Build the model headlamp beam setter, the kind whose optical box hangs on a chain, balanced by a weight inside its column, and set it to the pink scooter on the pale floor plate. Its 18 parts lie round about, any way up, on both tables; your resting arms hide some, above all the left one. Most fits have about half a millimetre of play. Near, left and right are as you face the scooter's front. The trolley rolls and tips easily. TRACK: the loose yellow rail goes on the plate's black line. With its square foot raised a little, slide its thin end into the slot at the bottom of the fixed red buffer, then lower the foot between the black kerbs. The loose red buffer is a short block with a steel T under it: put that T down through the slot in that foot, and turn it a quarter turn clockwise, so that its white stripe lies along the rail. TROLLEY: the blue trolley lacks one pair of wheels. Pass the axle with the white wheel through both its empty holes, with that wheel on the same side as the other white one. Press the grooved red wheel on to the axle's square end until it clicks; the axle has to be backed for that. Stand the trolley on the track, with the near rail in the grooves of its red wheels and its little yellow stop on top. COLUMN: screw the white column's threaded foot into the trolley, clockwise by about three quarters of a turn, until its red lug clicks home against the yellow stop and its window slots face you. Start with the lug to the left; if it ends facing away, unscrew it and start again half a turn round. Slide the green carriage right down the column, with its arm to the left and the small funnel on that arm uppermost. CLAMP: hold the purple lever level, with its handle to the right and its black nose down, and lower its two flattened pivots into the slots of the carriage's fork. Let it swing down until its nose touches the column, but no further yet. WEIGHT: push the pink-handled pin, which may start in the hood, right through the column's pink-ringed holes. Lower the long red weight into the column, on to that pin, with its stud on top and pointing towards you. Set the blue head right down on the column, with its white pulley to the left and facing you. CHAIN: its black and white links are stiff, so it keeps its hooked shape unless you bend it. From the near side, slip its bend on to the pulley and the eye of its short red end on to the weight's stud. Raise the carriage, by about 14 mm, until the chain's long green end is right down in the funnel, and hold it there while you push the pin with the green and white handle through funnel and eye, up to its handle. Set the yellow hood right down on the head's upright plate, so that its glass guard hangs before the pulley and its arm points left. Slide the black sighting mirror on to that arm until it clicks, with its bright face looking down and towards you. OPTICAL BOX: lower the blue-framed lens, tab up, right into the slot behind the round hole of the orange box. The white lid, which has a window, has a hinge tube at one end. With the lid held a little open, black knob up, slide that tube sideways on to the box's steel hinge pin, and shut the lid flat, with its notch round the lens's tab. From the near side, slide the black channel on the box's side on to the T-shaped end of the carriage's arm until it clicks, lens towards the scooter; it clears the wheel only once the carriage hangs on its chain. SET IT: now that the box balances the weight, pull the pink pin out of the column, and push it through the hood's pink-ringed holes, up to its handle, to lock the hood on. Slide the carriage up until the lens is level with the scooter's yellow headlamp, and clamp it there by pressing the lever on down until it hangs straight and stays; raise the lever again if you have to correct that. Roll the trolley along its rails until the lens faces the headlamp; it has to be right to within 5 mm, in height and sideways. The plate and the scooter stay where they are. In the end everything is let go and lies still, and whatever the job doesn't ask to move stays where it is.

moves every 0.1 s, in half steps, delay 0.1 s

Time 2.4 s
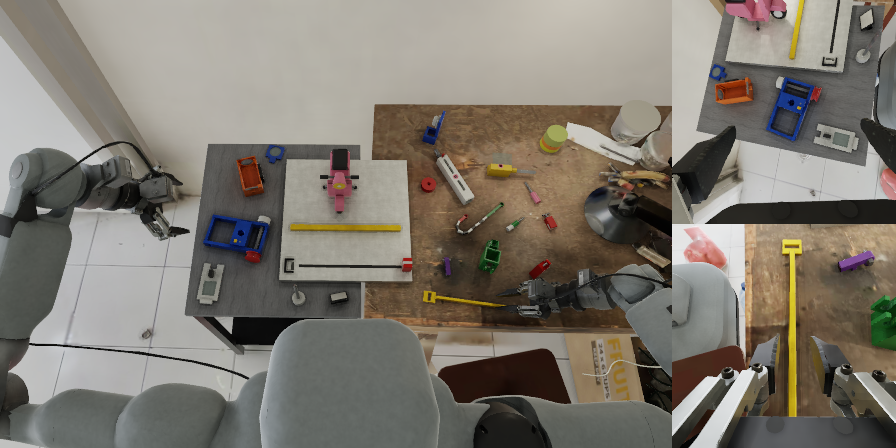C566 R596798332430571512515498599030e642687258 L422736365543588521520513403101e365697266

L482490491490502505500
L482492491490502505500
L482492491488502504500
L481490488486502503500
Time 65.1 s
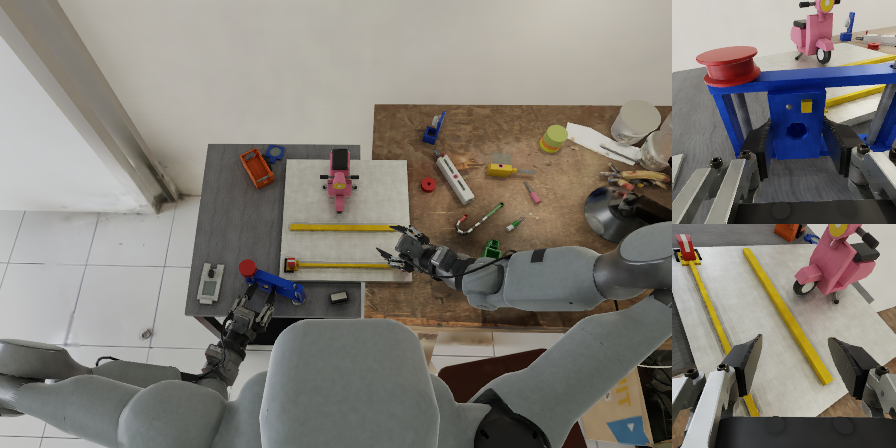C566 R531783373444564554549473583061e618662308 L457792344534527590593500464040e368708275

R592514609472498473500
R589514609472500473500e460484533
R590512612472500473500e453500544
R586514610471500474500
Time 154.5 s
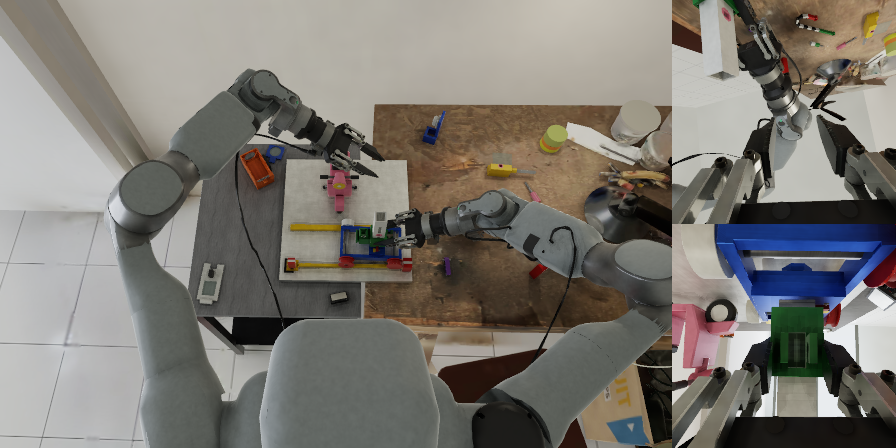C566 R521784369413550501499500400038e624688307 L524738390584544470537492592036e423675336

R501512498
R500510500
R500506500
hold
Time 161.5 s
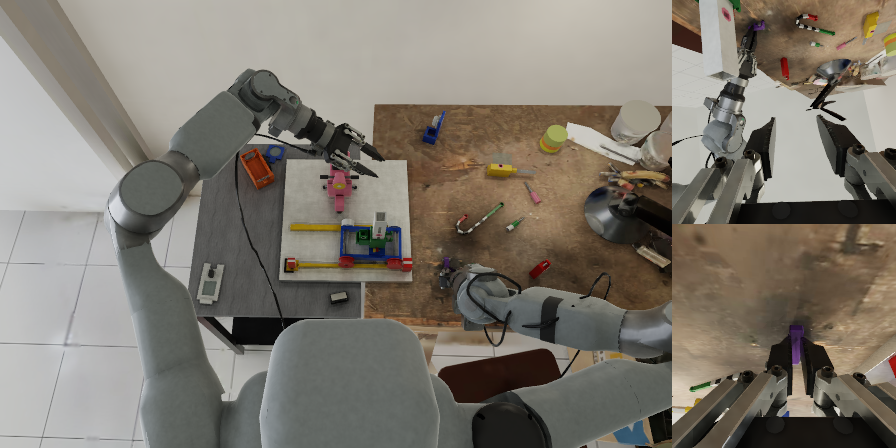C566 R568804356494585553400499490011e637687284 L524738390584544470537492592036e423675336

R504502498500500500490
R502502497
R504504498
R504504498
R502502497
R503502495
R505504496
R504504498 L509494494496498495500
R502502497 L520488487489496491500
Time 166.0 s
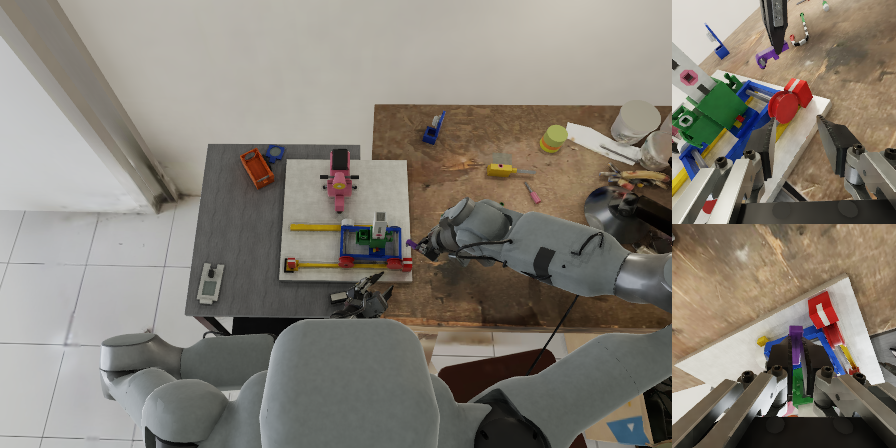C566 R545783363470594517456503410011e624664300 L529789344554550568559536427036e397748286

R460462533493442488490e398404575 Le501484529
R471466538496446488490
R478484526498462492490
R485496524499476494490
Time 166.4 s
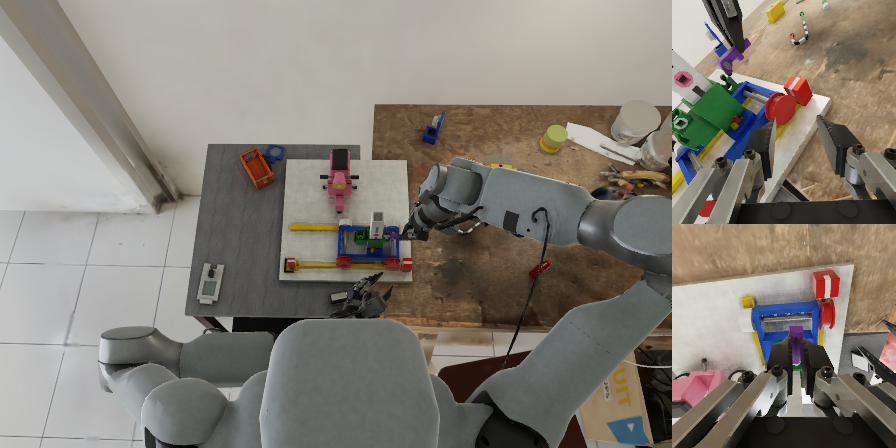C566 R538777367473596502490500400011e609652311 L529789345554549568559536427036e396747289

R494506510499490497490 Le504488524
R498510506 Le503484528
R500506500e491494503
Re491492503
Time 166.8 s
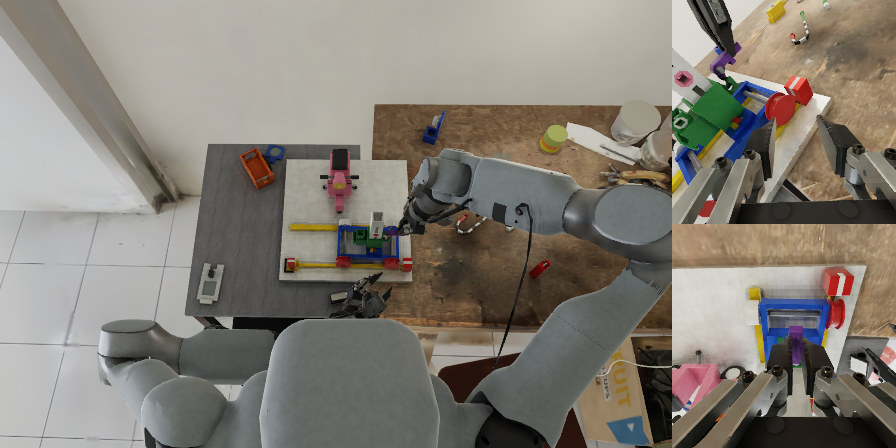C566 R536778368474597500497500400011e605651315 L529789345554549568559536427036e396745292

hold
R501498503
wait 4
R499498502
R496500502
R493500500
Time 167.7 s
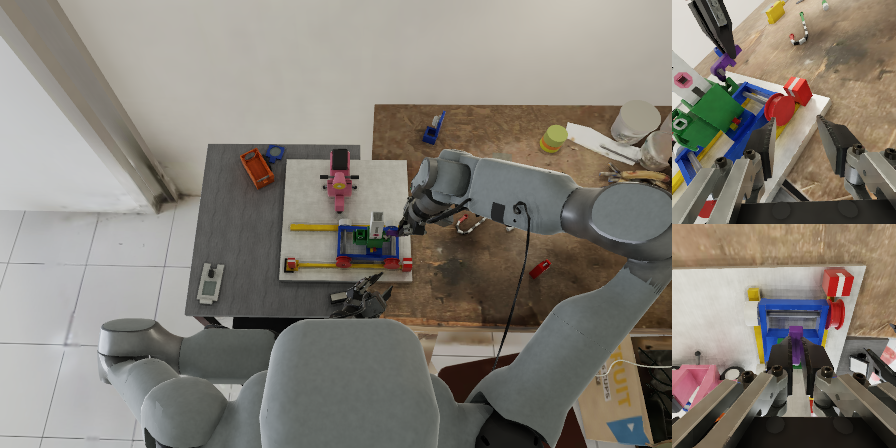C566 R536778368474597500498500400011e603650315 L529789344554549568559536427036e397745292

R492502502498498499490
R493504500
R496508500
R498510499
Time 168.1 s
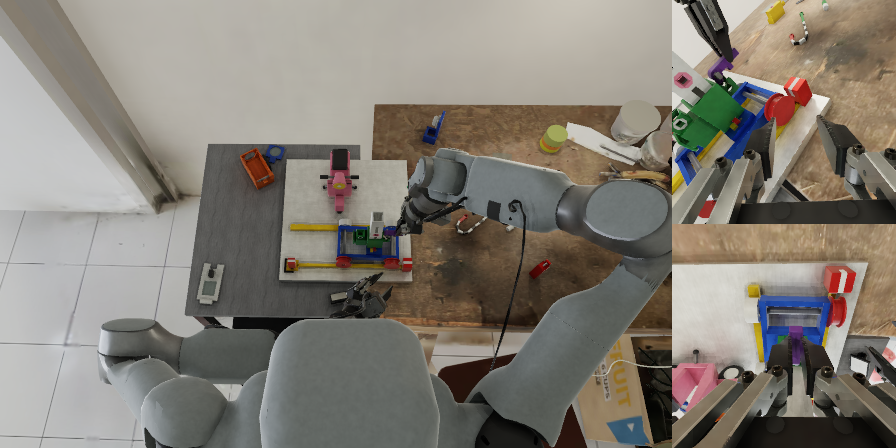C566 R535779369475597500498499400011e602650316 L529789344554549568559536427036e397745292

R497510501
R497510501
R498510499
R498512499
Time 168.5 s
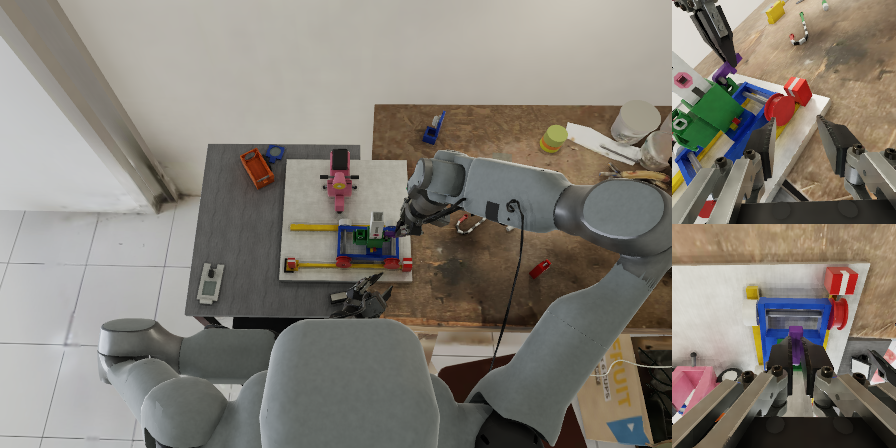C566 R535781369475597499498499400011e601651317 L529789344554549568559536427036e397745292

R500512500e491498506
R500512500e491498506
R502510501
R500508500
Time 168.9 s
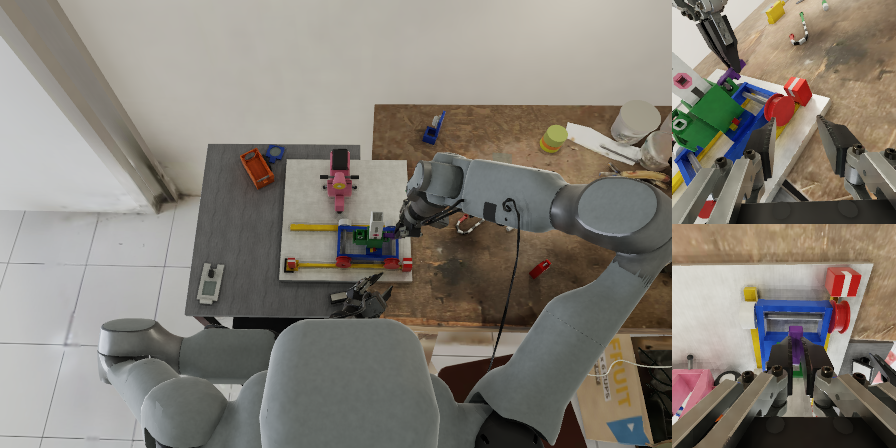C566 R534783369475597499499499400011e601651318 L529789344554549568559536427036e397745292

R501508498
R501506498
R501504498
hold
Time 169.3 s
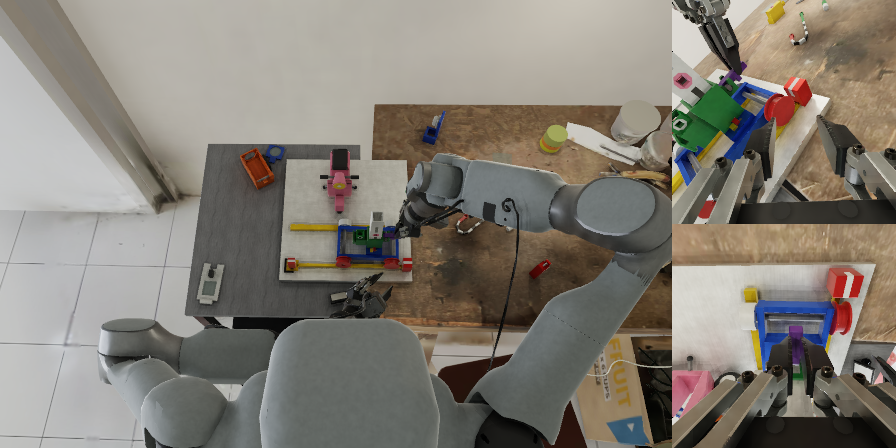C566 R534783369475597499498499400011e601652318 L529789344554549568559536427036e397745292

hold
R500504500501500506490
R500504500500500512490
R501506498500500519490
R503506499499502523490
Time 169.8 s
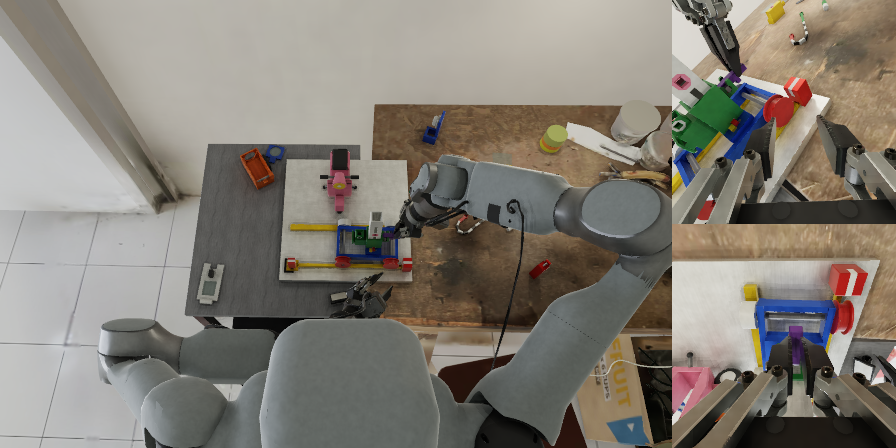C566 R534784369469595500499500400011e603653317 L529789344554549568559536427036e397745292

R504506498499502523490
R503506499499502523490
R501506498499500523490
R503506499501500524490
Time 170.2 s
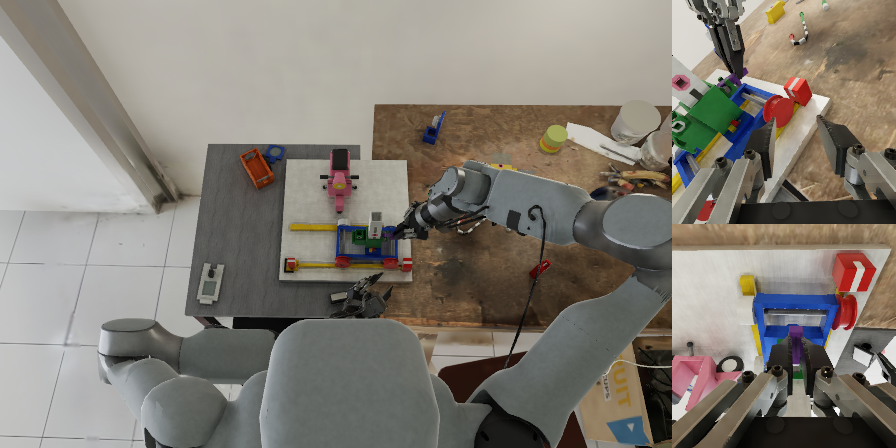C566 R534785369451587500499500400011e612660313 L529789344554549568559536427036e397745292

R503506499501502524490
R503506499499502523490
R502504501499500521490
R502504501499502516490
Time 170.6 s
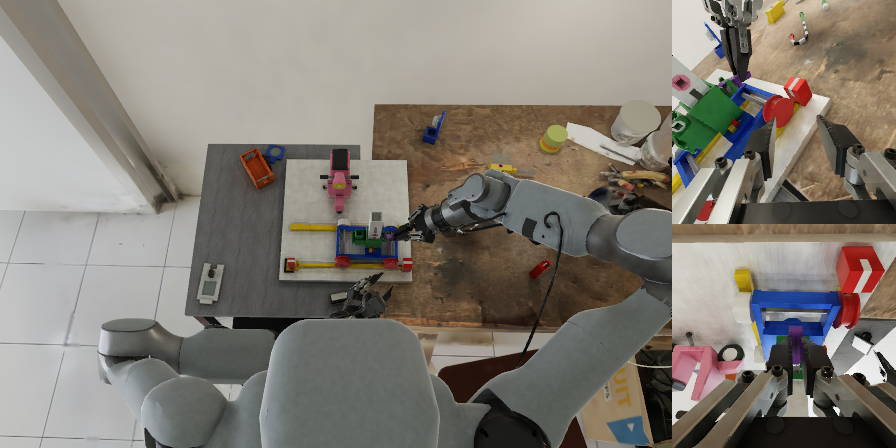C566 R533786369439579500499500400011e617665310 L529789344554549568559536427036e397745292

R502502501500502507490
hold
hold
hold
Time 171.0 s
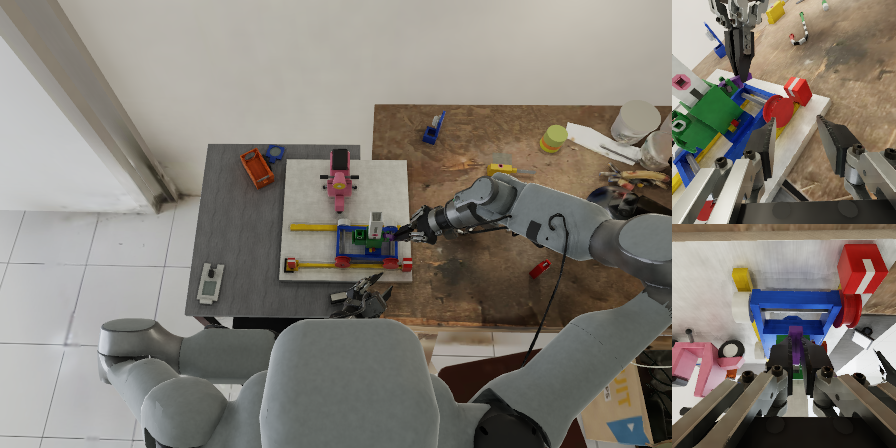C566 R533786369435576501499500400011e619668309 L529789344554549568559536427036e397745292

R502500501500500500526
R502498501500500500526
R502498501500500500521
R502498501500500500507 Le502496511
R504494500 L486496496497504498500e479474508
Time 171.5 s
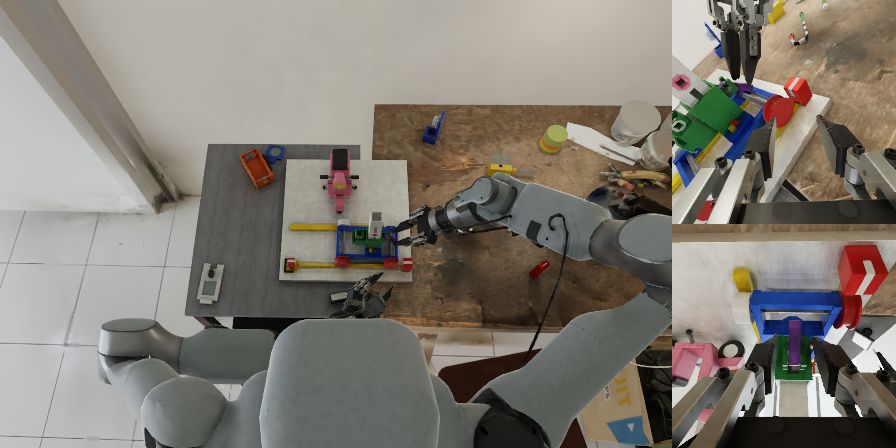C566 R534786369435576501499500400034e619668309 L529789344554549568559535427036e395744292

R507492500 L470492491496508495500
R519480503 L439486484495512490500
R531472501500502500500 L420482477493518486500
R558476513502514501500 L424488485493514488500
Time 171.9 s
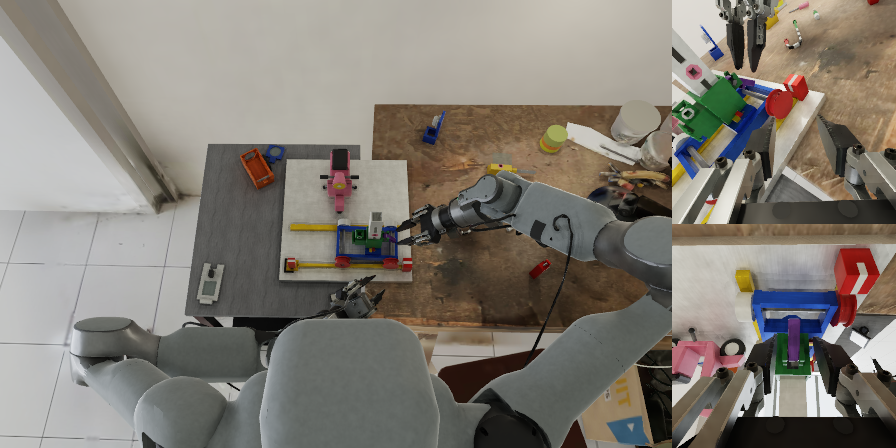C566 R536784369435576501499500400035e621667307 L523786341563548561555528421036e386734290

R576484518502522501500 L444490490495510492500
R601500527501532503500 L474496493499506497500
R612506536501538503500 L487500501
R626516540502544501500
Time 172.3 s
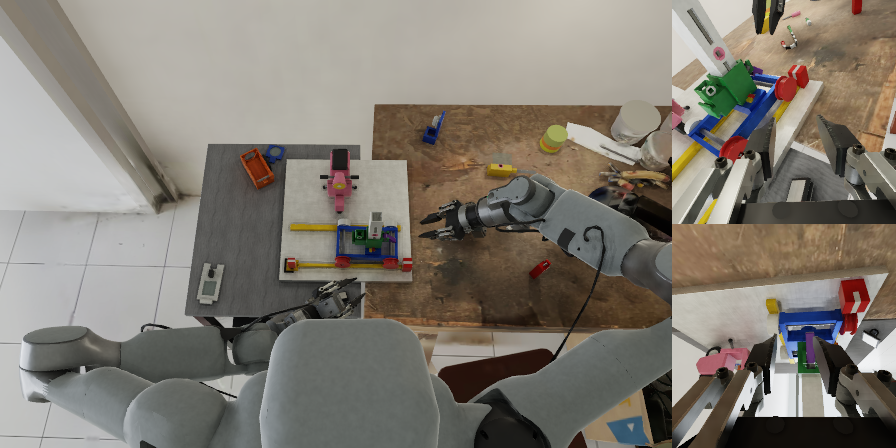C566 R552781373435575512482500402035e628668297 L514785339569546556551524417036e375722283

R623514541503544502500
R624514539503544502500
R626514540502544501500
R626514540502544501500
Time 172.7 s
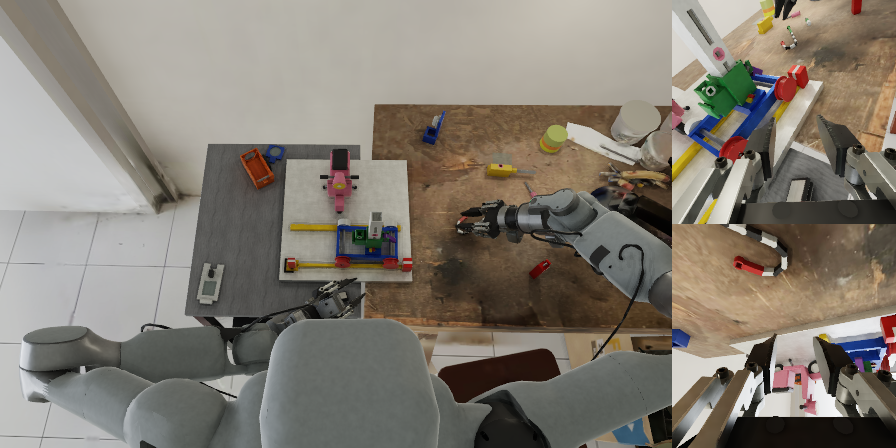C566 R577785381441574533452501412035e635672285 L514785339569546556551524417036e375722283

R626516540503544502500
R627518539502544501500
R628520537501544503500
R627516539502544501500
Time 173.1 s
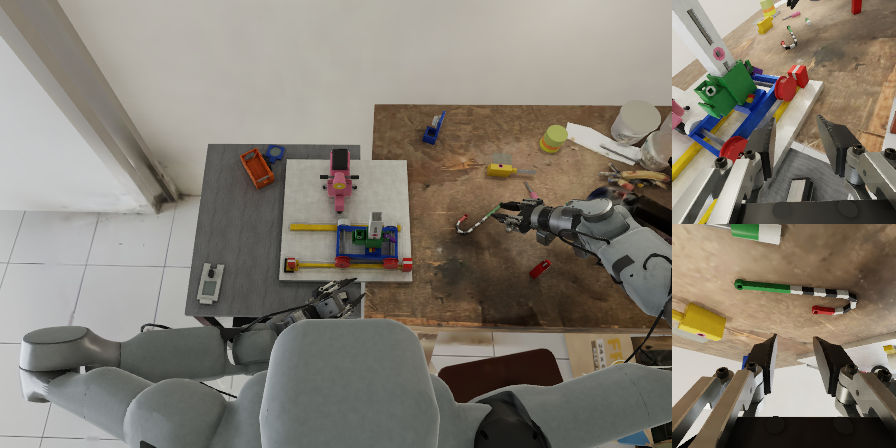C566 R605788391455572553425501434035e638677279 L513785339569546556551524417036e375722283

R630518538502544501500
R618516535502540501500
R608516531502536501500
R573510523502524501500
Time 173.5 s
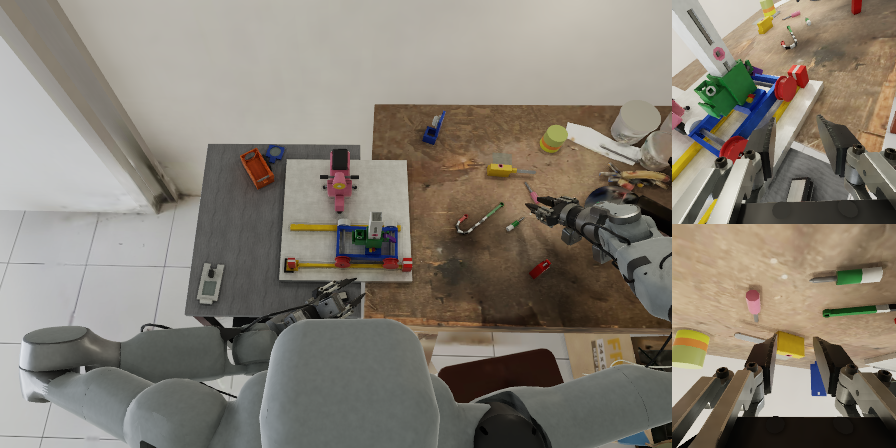C566 R629791398471571564409501458035e638679279 L513785339569546556551524417036e375722283

R545506515501514498500
R518502509501506498500
R504498505
R498498503
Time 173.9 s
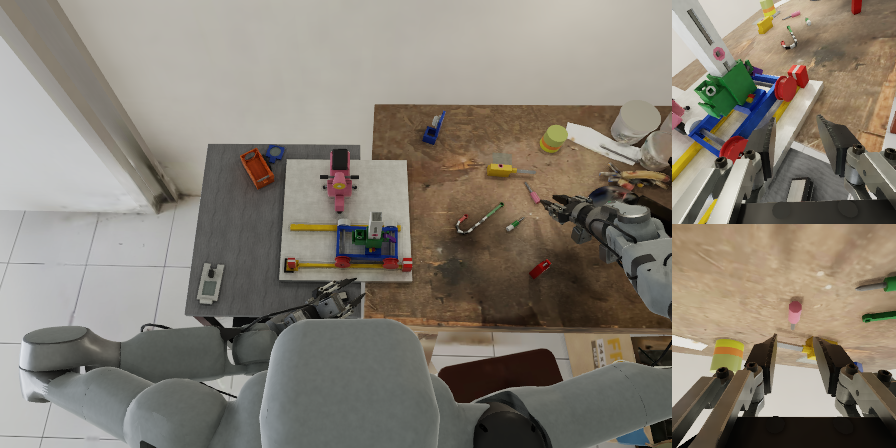C566 R635792399476571566407502464035e638680280 L513785339569546556551524417036e375722283

R498498503
R498498503
R498498503
R498498503
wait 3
R497512505496500500500
R495524511492502497500
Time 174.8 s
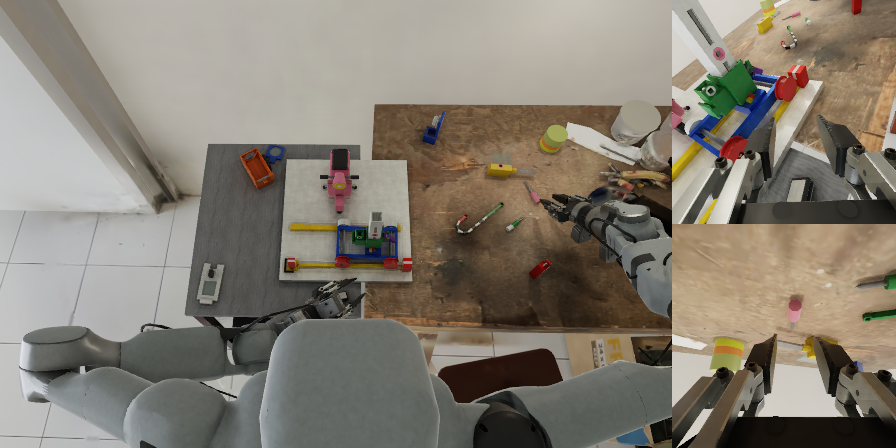C566 R634792400476571566407502464035e637680282 L513785339569546556551524417036e375722283

R493534515491502496500
R494536513491502496500
R496532509491500496500
R498520506492500497500
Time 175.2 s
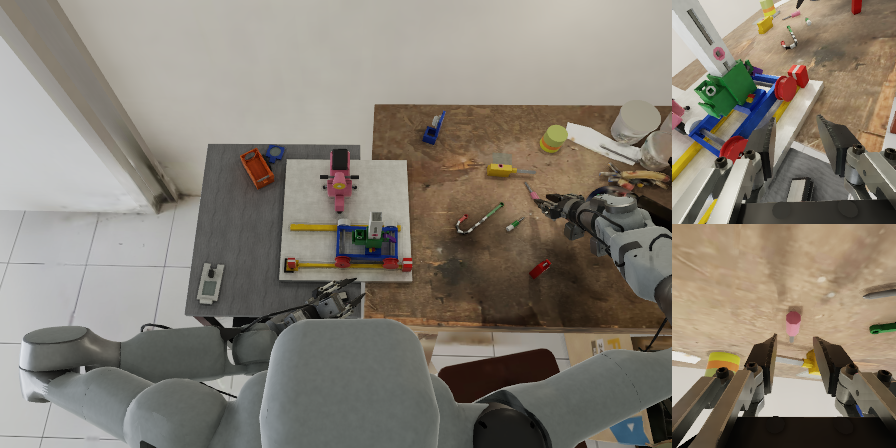C566 R633798403478575562406501465035e634681289 L513785339569546556551524417036e375722283

R500514507
R499514509
R498514506
R497510505
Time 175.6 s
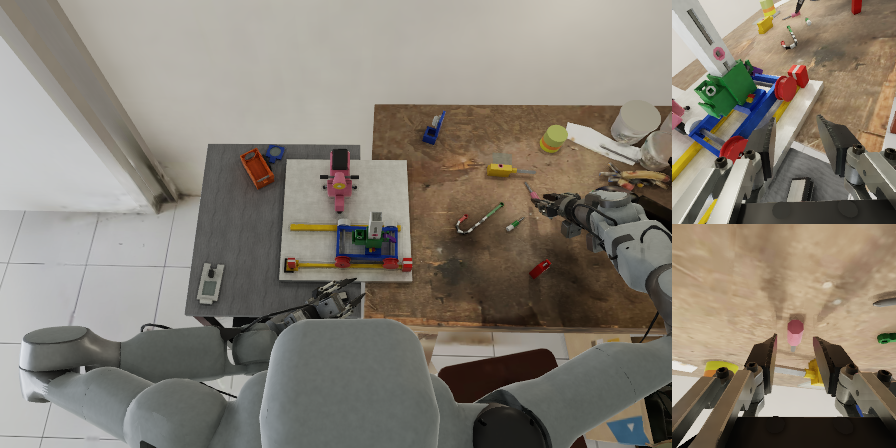C566 R632801405479577560406501465035e632682293 L513785339569546556551524417036e375722283

R497506505
R497506505
R497508505
R497508505
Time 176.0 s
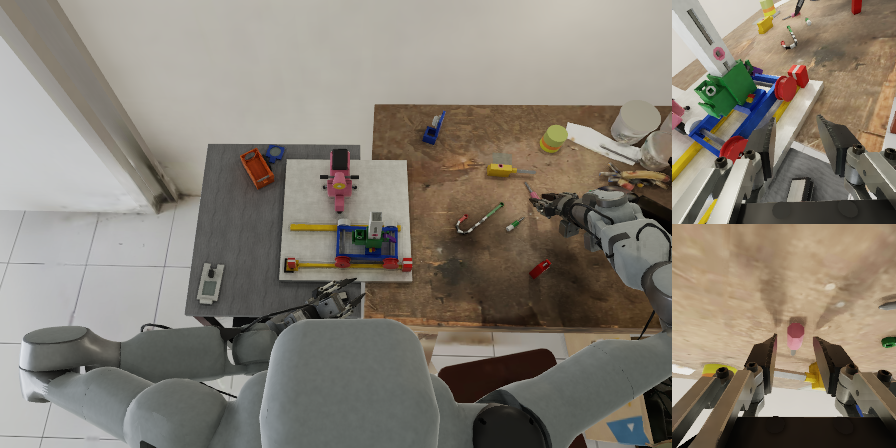C566 R632803406479577560406501465035e632683295 L513785339569546556551524417036e375722283

R497506505
hold
hold
hold
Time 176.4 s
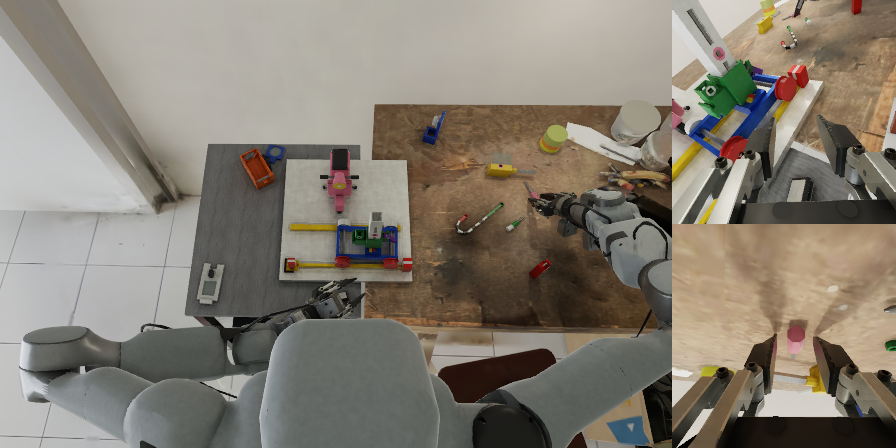C566 R632804406479577560406501465035e631683296 L513785339569546556551524417036e375722283

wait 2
R499500502500500500464
R499502502500500500464
R499502502500500500475
R500502500500500500488
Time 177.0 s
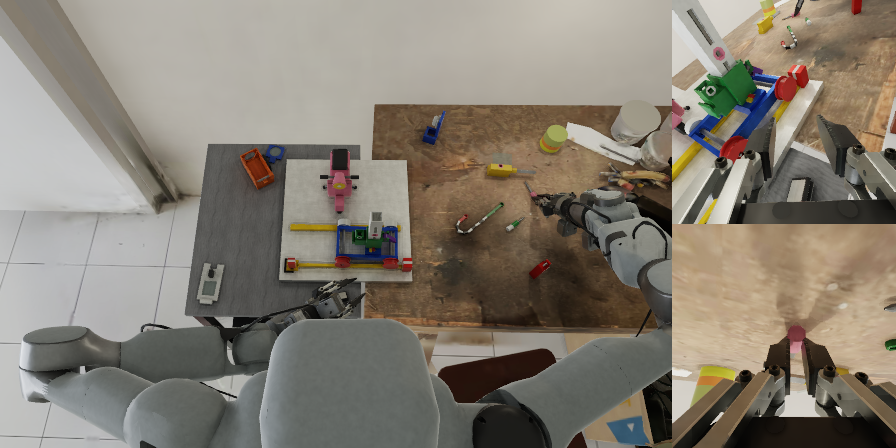C566 R632804407479577560406501465013e631683296 L513785339569546556551524417036e375721282

R500502500500500500488
R501502498500500500488
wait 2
R499496497 L494488513492498497500
R499490497 L487476527485498493500
R493474493500502504490 L476444556476498485500
R488462490498502506490 L467428574469498478500
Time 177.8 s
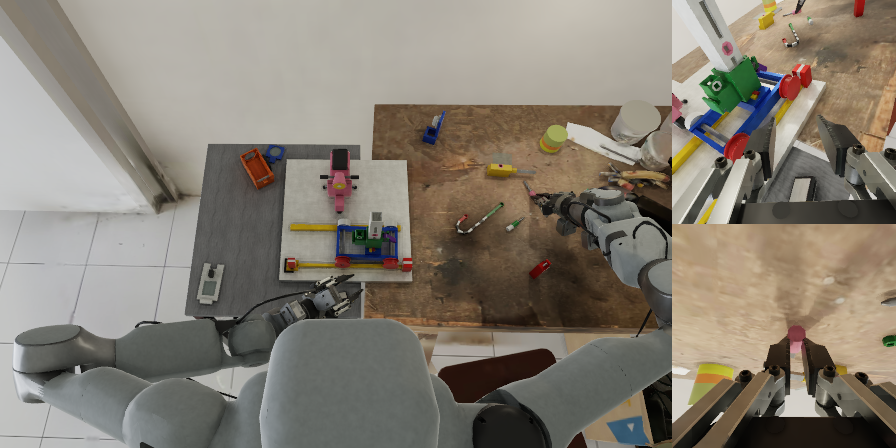C566 R631802407478577560406500465013e631683295 L512783342570549551552513416036e374718282

R459452476498504518490 L468432577478498483500
R430448465499506528490 L473454561488498490500
R408452451498508537490 L489476528493498496500
R391454447496508543490 L494492513
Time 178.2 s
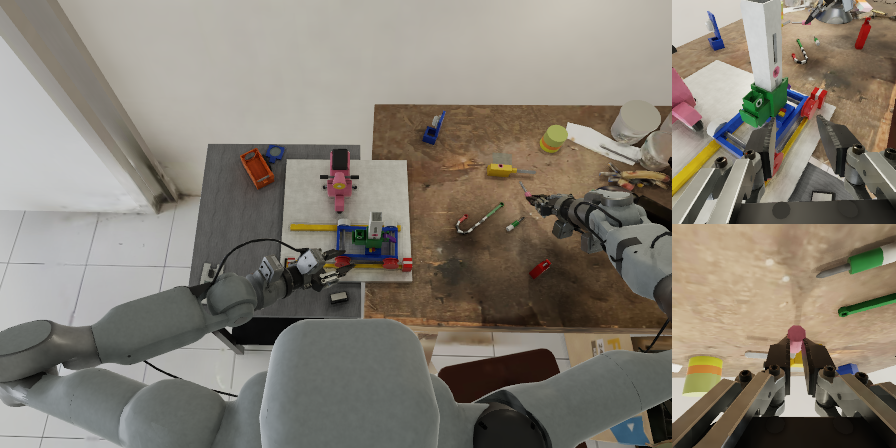C566 R622794401470574560406487469013e635680286 L507772353575549544553494416036e371710281

R386458444495508544490
R385460443496508543490 L503498499
R383462442496508543490 L503498499
R381464441495508544490
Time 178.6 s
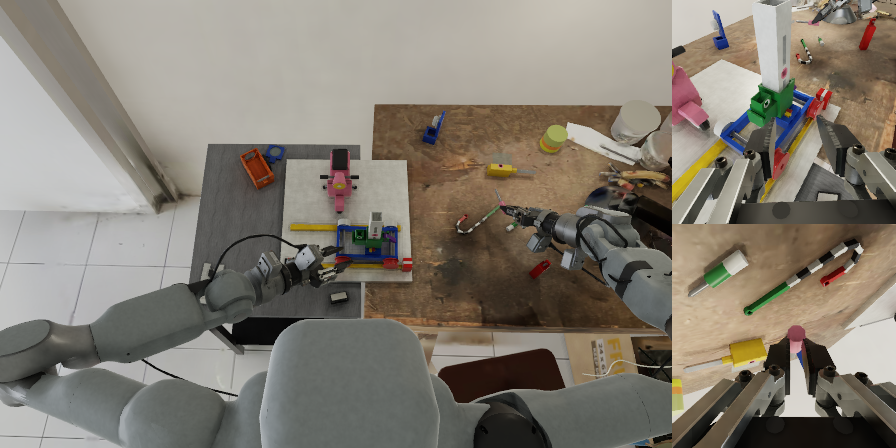C566 R601786390453564561412458476013e640682273 L506772354575549544554494416036e370710281

R384468440495508544490
R387470439495510544490
R385476436494510543490
R381478433494508543490
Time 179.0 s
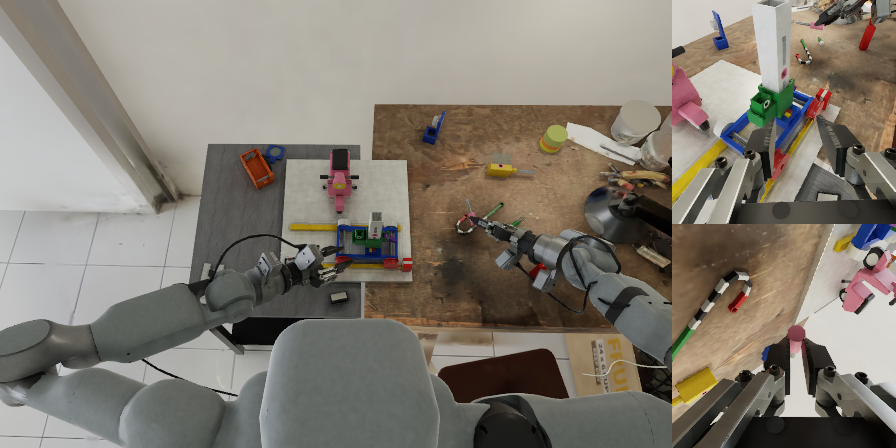C566 R578779379440549563429432484013e642685263 L506772354575549544554494416036e370710281

R382482432494506546490
R383486430494508546490
R384494428491508544490
R379494425491506544490
